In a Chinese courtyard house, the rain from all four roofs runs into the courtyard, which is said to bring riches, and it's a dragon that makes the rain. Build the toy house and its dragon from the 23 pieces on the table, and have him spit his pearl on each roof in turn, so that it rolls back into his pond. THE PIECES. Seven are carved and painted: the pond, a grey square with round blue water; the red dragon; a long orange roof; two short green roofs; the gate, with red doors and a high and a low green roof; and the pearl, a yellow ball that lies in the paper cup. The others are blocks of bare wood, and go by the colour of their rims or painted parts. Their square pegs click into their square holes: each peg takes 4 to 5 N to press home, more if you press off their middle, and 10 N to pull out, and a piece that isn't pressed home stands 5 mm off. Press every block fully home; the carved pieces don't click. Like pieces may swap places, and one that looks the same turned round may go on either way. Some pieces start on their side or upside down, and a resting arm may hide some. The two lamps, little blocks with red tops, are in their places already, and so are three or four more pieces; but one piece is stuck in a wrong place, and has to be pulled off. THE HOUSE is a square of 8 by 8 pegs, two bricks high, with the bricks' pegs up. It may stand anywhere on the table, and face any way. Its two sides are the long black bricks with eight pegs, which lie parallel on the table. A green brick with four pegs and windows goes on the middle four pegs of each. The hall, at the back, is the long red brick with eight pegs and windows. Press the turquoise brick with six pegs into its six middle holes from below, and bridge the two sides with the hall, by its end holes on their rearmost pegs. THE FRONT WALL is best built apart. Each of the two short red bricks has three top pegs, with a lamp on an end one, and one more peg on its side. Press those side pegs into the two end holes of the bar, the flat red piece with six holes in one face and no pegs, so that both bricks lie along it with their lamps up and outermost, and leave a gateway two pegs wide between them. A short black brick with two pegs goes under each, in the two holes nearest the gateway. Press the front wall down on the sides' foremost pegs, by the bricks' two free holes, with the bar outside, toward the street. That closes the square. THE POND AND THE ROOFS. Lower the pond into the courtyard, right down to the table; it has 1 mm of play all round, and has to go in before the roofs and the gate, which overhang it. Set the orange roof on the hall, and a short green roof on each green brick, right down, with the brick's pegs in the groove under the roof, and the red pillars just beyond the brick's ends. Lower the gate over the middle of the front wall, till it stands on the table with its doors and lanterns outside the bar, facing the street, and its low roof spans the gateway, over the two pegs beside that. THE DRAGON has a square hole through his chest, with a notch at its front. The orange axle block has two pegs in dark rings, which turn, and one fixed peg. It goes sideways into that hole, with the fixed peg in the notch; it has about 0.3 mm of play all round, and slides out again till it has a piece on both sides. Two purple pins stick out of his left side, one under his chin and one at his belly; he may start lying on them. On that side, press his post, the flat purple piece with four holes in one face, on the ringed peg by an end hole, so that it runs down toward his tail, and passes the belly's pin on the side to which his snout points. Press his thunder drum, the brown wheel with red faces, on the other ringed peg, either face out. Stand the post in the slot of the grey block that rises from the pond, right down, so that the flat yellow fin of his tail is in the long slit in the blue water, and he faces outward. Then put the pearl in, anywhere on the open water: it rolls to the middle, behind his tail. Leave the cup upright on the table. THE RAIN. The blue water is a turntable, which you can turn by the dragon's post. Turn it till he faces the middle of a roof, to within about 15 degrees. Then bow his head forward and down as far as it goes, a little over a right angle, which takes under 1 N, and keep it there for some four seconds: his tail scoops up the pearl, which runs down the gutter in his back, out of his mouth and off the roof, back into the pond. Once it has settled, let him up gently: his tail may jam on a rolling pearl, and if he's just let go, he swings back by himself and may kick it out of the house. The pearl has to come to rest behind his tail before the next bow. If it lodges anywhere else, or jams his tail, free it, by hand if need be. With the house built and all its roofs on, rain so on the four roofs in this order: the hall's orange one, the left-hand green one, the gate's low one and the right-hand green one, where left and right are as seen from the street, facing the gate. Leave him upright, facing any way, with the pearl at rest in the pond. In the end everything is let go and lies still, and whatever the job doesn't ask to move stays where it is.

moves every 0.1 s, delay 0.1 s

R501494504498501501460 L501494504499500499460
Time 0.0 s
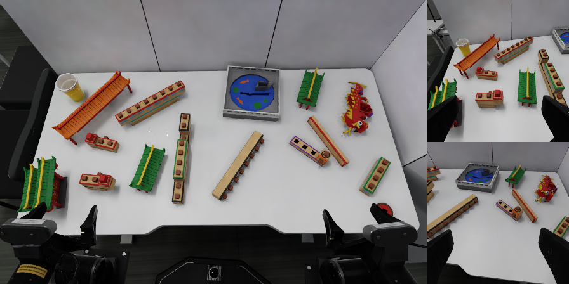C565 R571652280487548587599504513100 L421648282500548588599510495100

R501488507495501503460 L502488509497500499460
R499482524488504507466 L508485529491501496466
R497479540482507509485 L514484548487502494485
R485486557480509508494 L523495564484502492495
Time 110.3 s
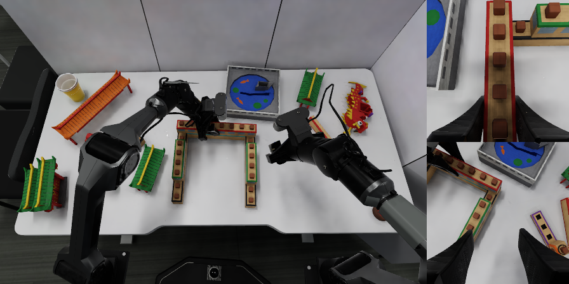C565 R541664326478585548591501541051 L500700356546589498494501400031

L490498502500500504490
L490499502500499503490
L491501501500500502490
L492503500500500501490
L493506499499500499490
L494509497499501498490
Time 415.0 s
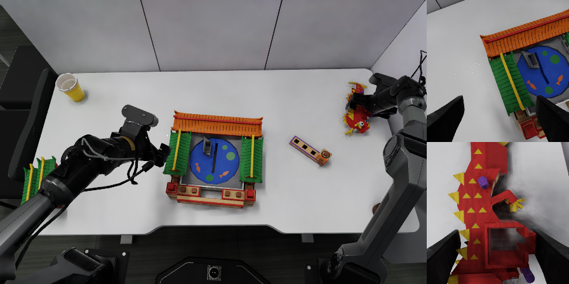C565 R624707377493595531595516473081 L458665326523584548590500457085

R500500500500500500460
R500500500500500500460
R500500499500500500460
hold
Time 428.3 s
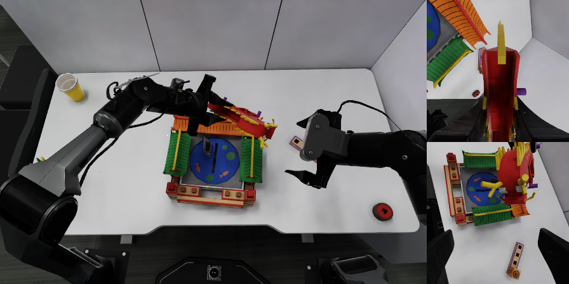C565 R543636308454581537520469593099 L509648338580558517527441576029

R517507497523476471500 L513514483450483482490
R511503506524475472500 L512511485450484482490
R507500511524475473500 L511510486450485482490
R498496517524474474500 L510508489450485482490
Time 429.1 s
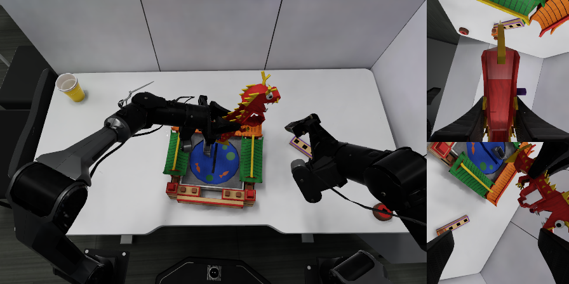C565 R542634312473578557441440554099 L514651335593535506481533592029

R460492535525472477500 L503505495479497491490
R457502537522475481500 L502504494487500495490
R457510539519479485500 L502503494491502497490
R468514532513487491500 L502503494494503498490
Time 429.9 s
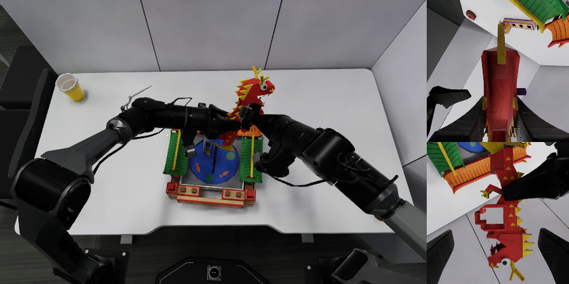C565 R525638328471568567413451512099 L514652335595531507478548585029

R498504503 L502502493496503498490
R498504503 L502502493496503498490
R498504503 L502502494496503498490
R498504503 L502502494496503498490
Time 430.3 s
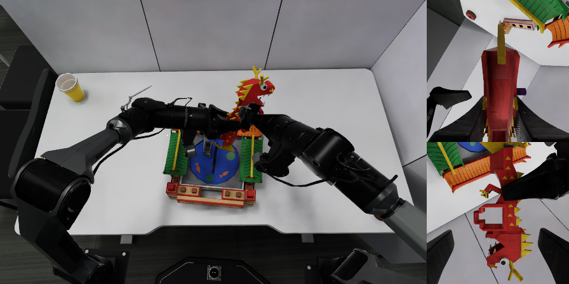C565 R525638328471568567413452511099 L514652335595531506479548585029

R498504502 L502502495497503498490
R498504502 L502502495497502498490
R498504502 L502502496497502498490
R499504502 L502502496498502499490
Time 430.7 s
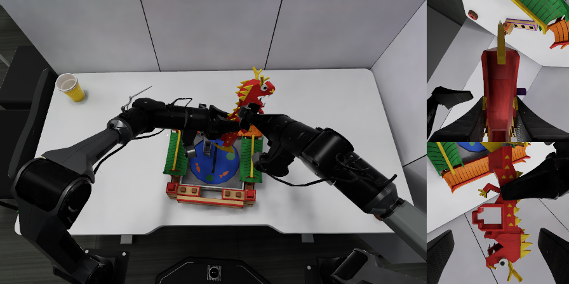C565 R525638328471568567413451511099 L514652335595530506479550584029

R499504502 L501502496498503499490
R499504502 L501502496498503499490
R499504502 L501501496498502499490
R499503501 L502501496
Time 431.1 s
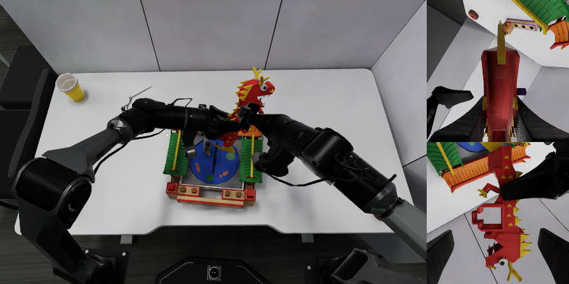C565 R525638329470568567413451511099 L514652335595530506479550584029

R500503501 L502501496
L501501496
L501501496
L501501496
L501501496
L501501497
L501501496
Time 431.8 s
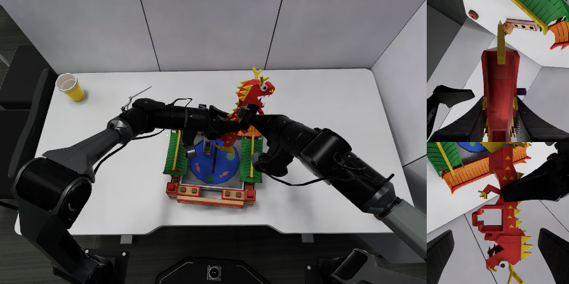C565 R525639329471568567413452511099 L514652335595530506479550584029

L501501496
L501501497
L501501497
L501500497
R497504506501499500500 L501501497
R495508511 L501500496
R492512516502499500500 L502500496
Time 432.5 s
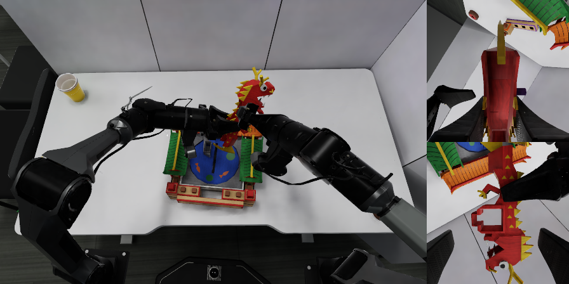C565 R524640330470568567413451511099 L514652335595530505479550584029

R491514519 L502501497
R491515519 L501501497
R492516519 L501501497
R493513516 L501501497
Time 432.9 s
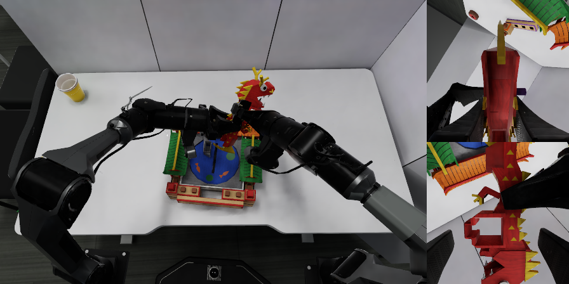C565 R521646336470567568413452510099 L514652335595530505479550584029

R494511514 L501501497
R496505509 L501501497
R498500505 L501501497
R499497502 L501501497
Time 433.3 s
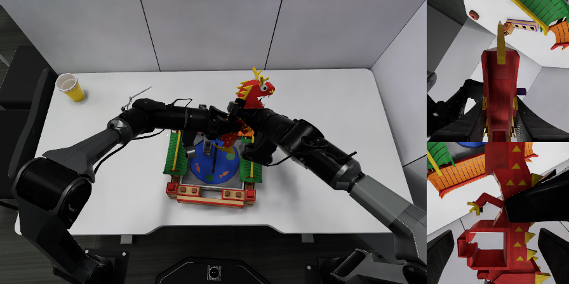C565 R520650339470568567413452510099 L515652334595530504480551584029

R500496502 L501501498
R500496502
R500496502
R499496501
R499496501
R499496501
R499496501
R499496501
R500497501
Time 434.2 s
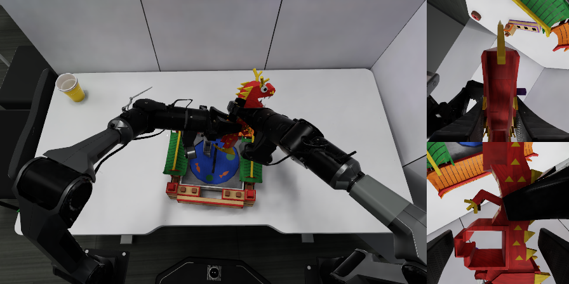C565 R520649340470567568413452510099 L515653334595529504481551584029

R500498500
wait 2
R501500498
R501501496498501500500
R501501496
R501500497
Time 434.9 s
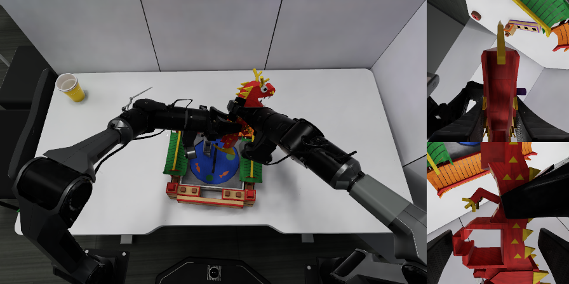C565 R520649340470567568413451510099 L515653334595529504481551584029

R502500497
R502500498
R502501497
R502501497
R502501497
R502501497
R501501497
R501501497
R501501498
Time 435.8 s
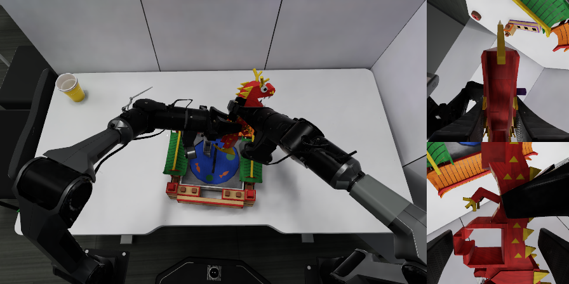C565 R520649340471568568413452511099 L515653334595529504481551584029

R501500498
R501500498
R501500498
R501500498
R501500498
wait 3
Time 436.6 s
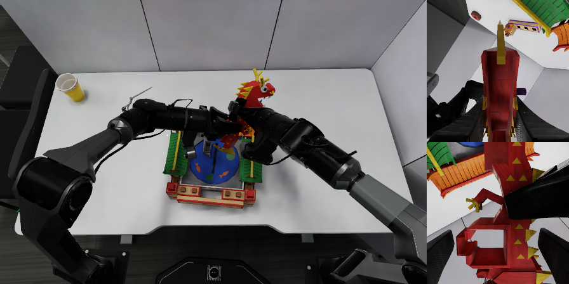C565 R520650339471568567413452512099 L515653334595529504481551584029

hold
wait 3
R500500500501500500460
R500500500501500500460
R500500500500500500460
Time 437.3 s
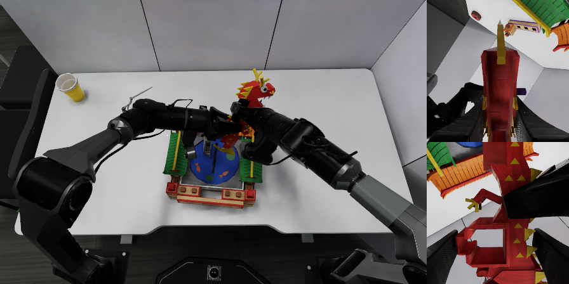C565 R520649339471568567413451512078 L515653334596529504481551584029

R501501500500500499460
R501501500500499499460
R501501500500499499460
R501500500
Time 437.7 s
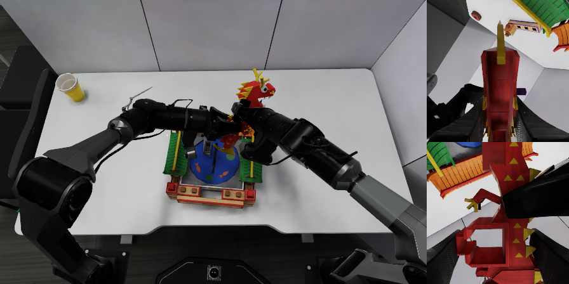C565 R520649339471568567413451512078 L515653334596529504481551584029

R501500501
hold
hold
L500500500501500500521
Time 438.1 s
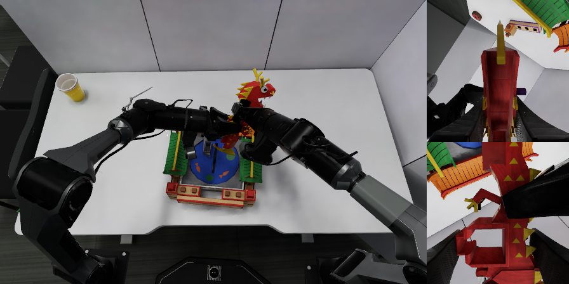C565 R520649339471568567413452512078 L515653333596529503481552584029

L500500500500500500521
L500501500500500501517
hold
hold
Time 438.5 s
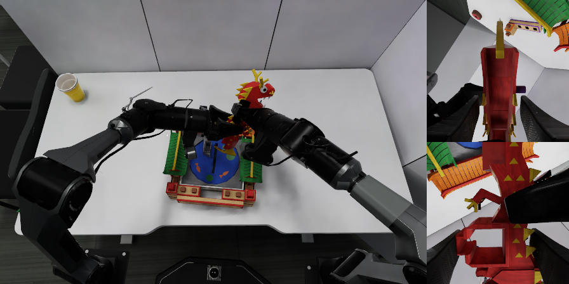C565 R520649339471569567413453511078 L515652334596529504481552583048

hold
L490498499
L481495499
L469491497
L461489495
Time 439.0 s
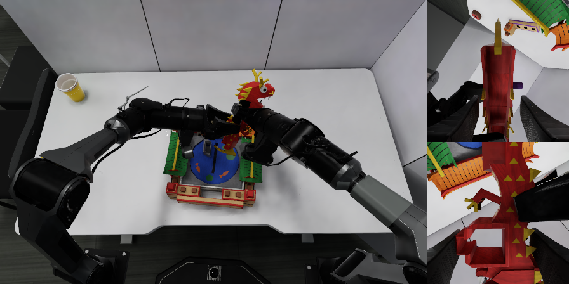C565 R520649339471569567413453511078 L510651334596529504480552583048

R506502503498505502490 L466493492504502503500
R513503506496509503490 L474499489507504505500
R532515512488520507490 L480511483518509512500
R548527516481528509490 L483519476527515519500
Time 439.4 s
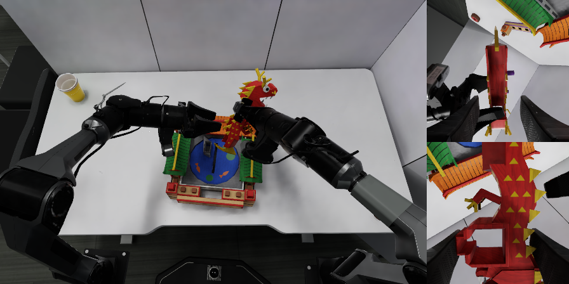C565 R526651342476571566417449524078 L500650331594535503481542589048

R560539514476536513490 L481526474536520524500
R564544510474539515490 L478529476540522527500
R563545504474541516490 L476530480542525527500
R562546499474541516490 L475529483542526527500
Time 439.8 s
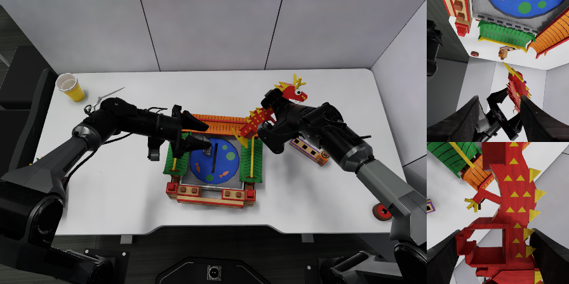C565 R544661346488582556442449563078 L494657324584555500497505600048

R559545493475542517490 L473526487542528526500
R557544489476542518490 L471523490541529526500
R553542484477542519490 L470520495540531526500
R550542480477542519490 L469517498540532526500
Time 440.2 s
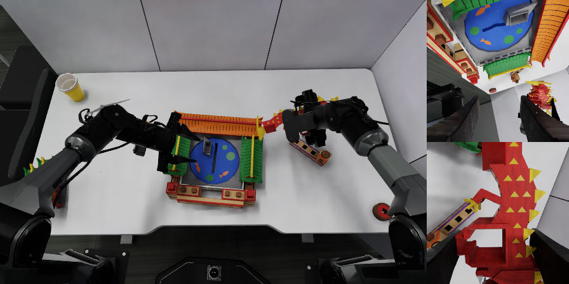C565 R563673345493592539489461591078 L485664319567574503532467589048

R546540477477543520490 L469513501539533525500
R543539475478543520490 L468510504539534525500
R537535475480540519490 L469506507538535526500
R531533475482536518490 L470504509537536526500
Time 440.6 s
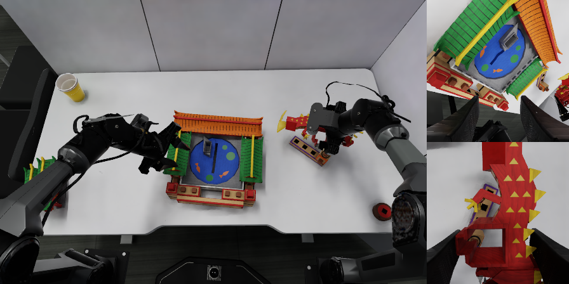C565 R581684339487597523545485588078 L474668318547587515574451546048

R520529479486527515490 L471500511536536527500
R513527482489520512490 L473497512535537527500
R505523487492511507490 L475493514534537528500
R500521490495505504490 L477490515534537528500
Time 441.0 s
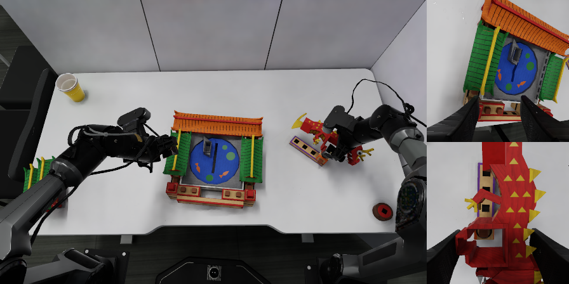C565 R586691336481597518564498577078 L465668321533590529593464503048

R498515493496502502490 L481489514530534525500
R499510495498501501490 L485489514527530523500
R499506495 L490491511520523517500
R499505495 L495493509515516512500
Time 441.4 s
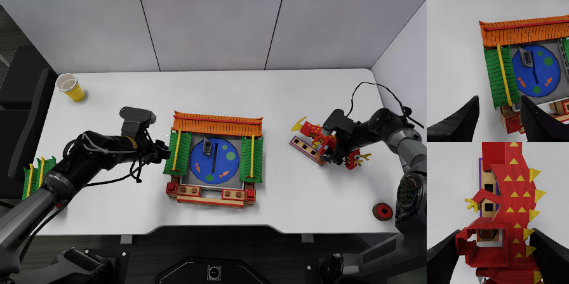C565 R585693335480597517565500576078 L459666324524587543593492465048

R499505495 L498495507510510507500
R498505495 L500496505507506503500
R498505495 L501496504505504502500
R499505495 L501496504504503501500
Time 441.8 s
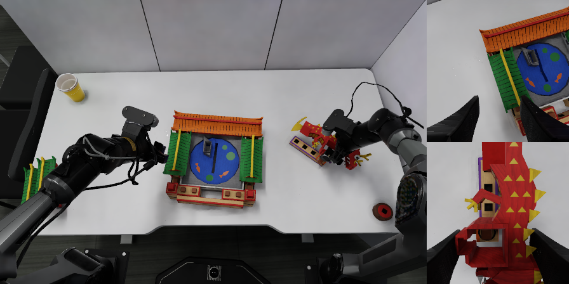C565 R585693335481597517565500576078 L458666325522586546591498459048

R498505495 L501496504504503501500
R498505495 L501496504504503501500
R498505495 L501496504504502500500
R498505495 L501496504504502500500
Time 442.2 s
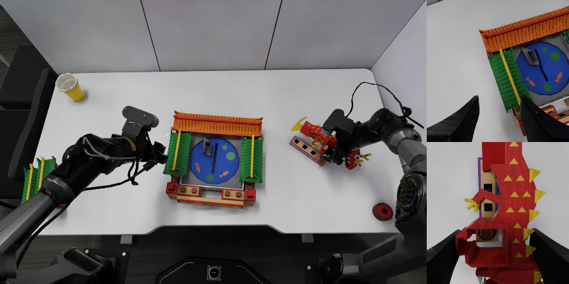C565 R586693335481597517565500576078 L458666325522586546591498458048

R498505495 L501496504504502500500
R499504496 L501496504504502501500
R499503497 L501496504504502500500
R500502498 L501496504504502500500
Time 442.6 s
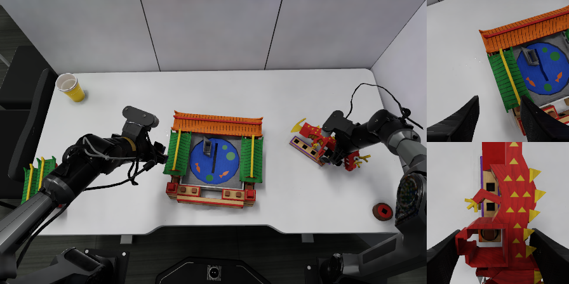C565 R585694334480597516565501576078 L458666325522586546591499458048

L501496504504502500500
L501497504504502500500
L501497504504502500500
L501496504504502500500
L502496504504502500500
L502496504504502500500
L501496504504502500500
L501496505504502500500
L501496505504502500500
L501496504504502500500
L502496504504501500500
L502496504504501500500
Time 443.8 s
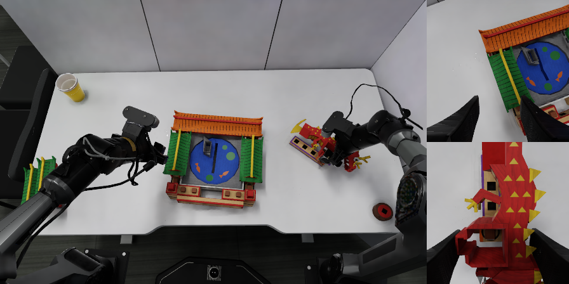C565 R585695334480597515565502576078 L458666325522586546591499458048

L501496505504501500500
R500501501 L501496504504502500500
R501503501499501500490 L501496504504502500500
R501505501 L502496504504502500500
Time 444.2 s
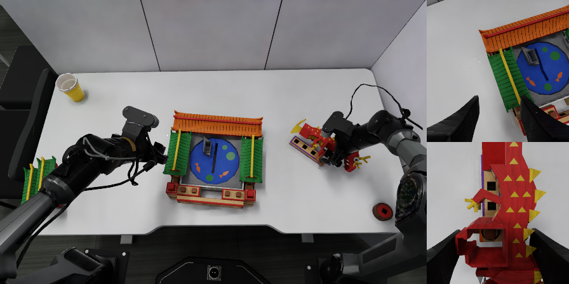C565 R585695334480597515565502576078 L458666325522586546591499458048

R500505501 L501496504504502500500
R501504502 L501496505504502500500
R500503501 L501496505504502500500
R500504499 L501496504504501500500
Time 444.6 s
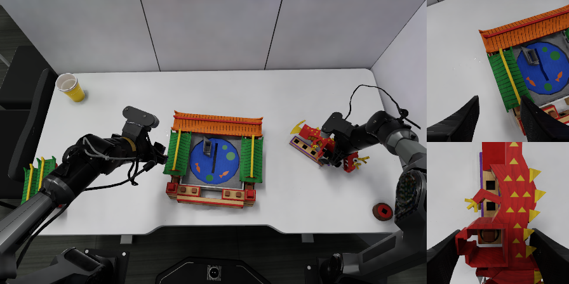C565 R585697334480597515565502576078 L458666325522586546591499458048

R499504497499500501490 L502496504504501500500
R499506495498500501490 L501496504504501500500
R499507494497499500490 L501496504504501500500
R499506494 L501496504504502500500
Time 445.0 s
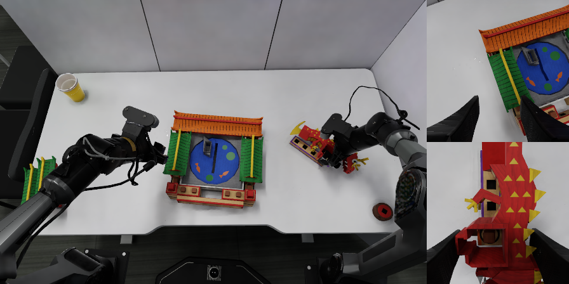C565 R585698334479597514566503575078 L458666325522586546591499458048

R499505494 L502496504504502500500
R499505494 L502496504504502500500
R499505494 L501496504504501500500
R499505494 L501496504504502500500
R499505495 L501496504504502500500
R499505495 L502496504504502500500
R499503496 L501496504504502500500
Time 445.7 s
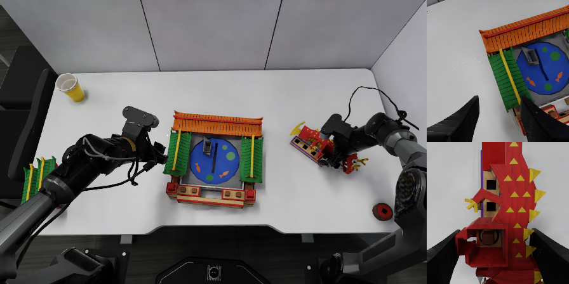C565 R585700332479597512565505575078 L458666325522586546591499458048

R500498501 L501496504504501500500
R501495503 L501496505504501500500
R501495504 L501496504504502500500
R501495504 L502496504504502500500
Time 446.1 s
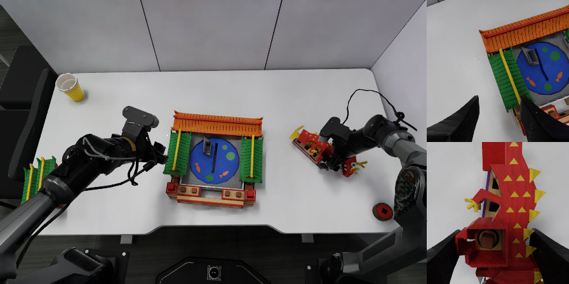C565 R585700332479597511565505576078 L458666325522586546591499458048

R501495504 L501496504504502500500
R501495504 L501496505504501500500
R501495504 L501496504504501500500
R500495504 L501496504504502500500
R500496504 L502496504504502500500
R501496503 L501496504504502500500
R501496503 L501496504504501500500
R501496503 L501496505504501500500
R501496504 L501496505504502500500
R501496504 L502497504504502500500
R501496503 L501496504504502500500
R501496503 L501496504504501500500
R501496503 L501496504504501500500
R500498502 L501497504504502500500
R500500500500500500490 L502497504503502500500
R500500500502505500490 L501496504504502500500
R499500499504510500490 L501496505504501500500
R500499499504519500490 L501496505504502500500
R500498500504525500490 L501496504504502500500
R500497501503528501490 L501496504504502500500
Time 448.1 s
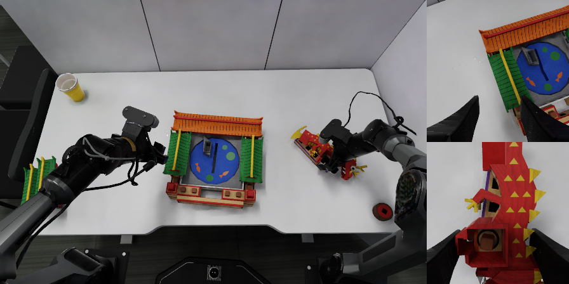C565 R585701330482597516576504565078 L458666325522586546591499458048

R500497502503528501490 L502496504504502500500
R501497502502527500490 L501496504504501500500
R501497502502525500490 L501496504504501500500
R501497502502524499490 L501496504504501500500
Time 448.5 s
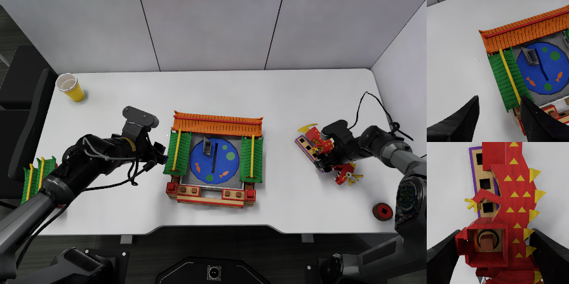C565 R585701330487597520592504539078 L458666325522586546591499458048

R501497502502523499490 L502496504503501500500
R501497502502522500490 L502496504503502500500
R501497502503521500490 L502496504504502500500
R501496503503521500490 L501496504504502500500
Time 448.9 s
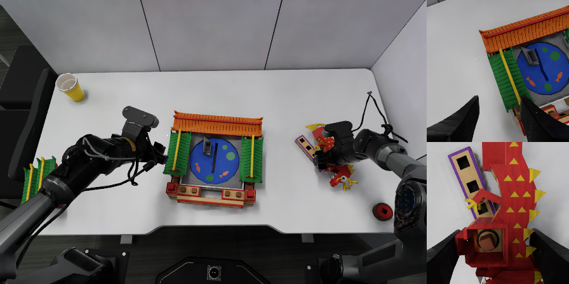C565 R586701329494597522599503513078 L458666325522586546591499458048

R501496503503520500490 L501496505504501500500
R501496503503520500490 L501496505504502500500
R500497502503519499490 L501497504504502500500
R500497503503519499490 L501496504504502500500
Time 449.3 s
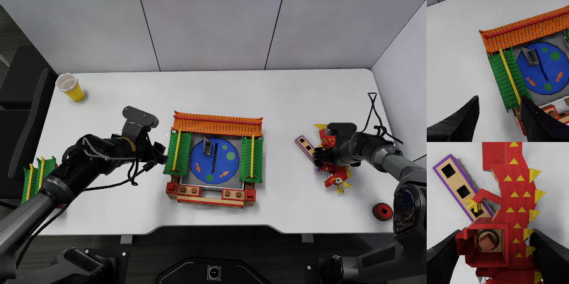C565 R586701329499597523600503493078 L458666325522586546591499458048

R500496503502518500490 L502496504503501500500
R500496503503515500490 L501496504504501500500
R500496503503511500490 L501496505504501500500
R500496503502506500490 L501496505503502500500
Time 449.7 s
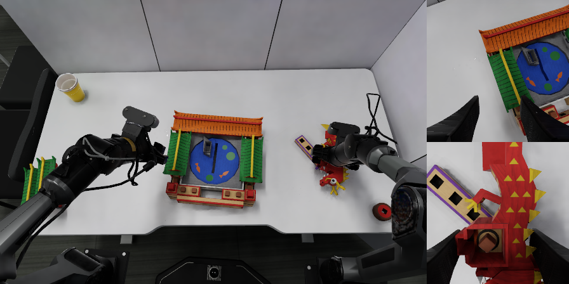C565 R586701329504597523597502476078 L458666325522586546591499458048

R500496503502503500490 L502496504503501500500
R499496503 L501496504504502500500
R499496503 L502496504504501500500
R499496503 L501496504504501500500
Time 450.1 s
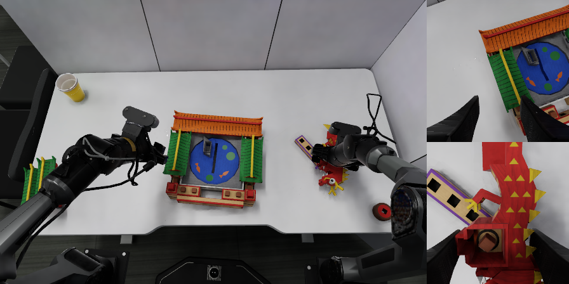C565 R586701329504597523596502473078 L458666325522586546591499458048

R499496503 L501496505504501500500
R499496503 L501496504503502500500
R499497503 L501496504504502500500
R500498502 L501496504504502500500
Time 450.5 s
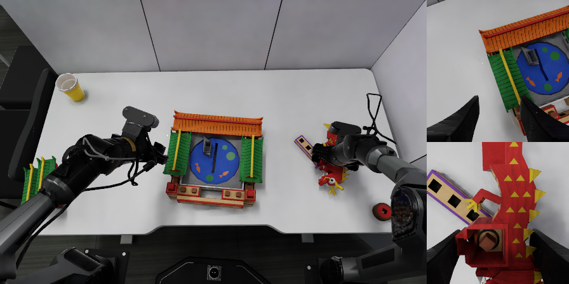C565 R586701329505597524596502473078 L458666325522586546591499458048

R500499502 L502496504504502500500
R500499502 L501496504504502500500
L501496505504501500500
R500499502 L501496505504501500500
L501496504504501500500
L501496504503502500500
L501496505503501500500
L501496504504502500500
L502496504504502500500
L501496504504502500500
L501496505504501500500
L501496505504501500500
L501496504504501500500
L501496504503501500500
L501496504503501500500
L501496504504502500500
R500503500 L501496505504502500500
R499506500 L501496505504501500500
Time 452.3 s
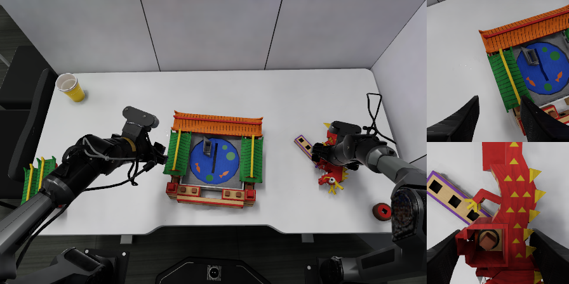C565 R586700329505597524596502473078 L458666325522586546591499458048

R499508500 L501496504504501500500
R499512498 L501496504504501500500
R499514496 L501496505503501500500
R500515495 L501496504503501500500
